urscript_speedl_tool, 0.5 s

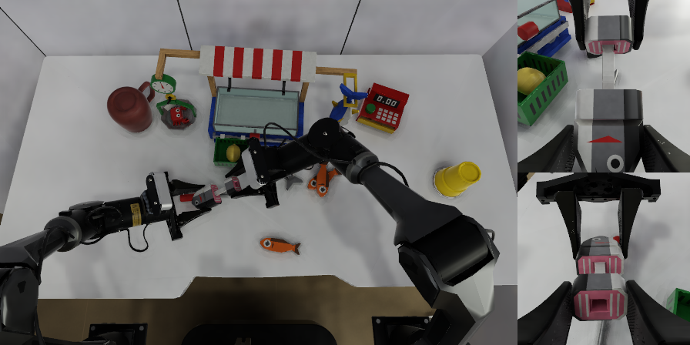R -48 658 188, -80 56 -22, -28 -2 96, 37. L -122 703 168, 87 41 28, 29 3 -96, 46. Camera 757, 0 95 31, 100 0 0

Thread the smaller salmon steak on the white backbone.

speedl(in_tool([0.003, 0.000, 0.039, 0.00, 0.00, 0.00]), a=5) # right
rq_move(176) # right
speedl(in_tool([0.000, 0.000, 0.000, 0.00, 0.00, 0.00]), a=5) # left
rq_move(165) # left
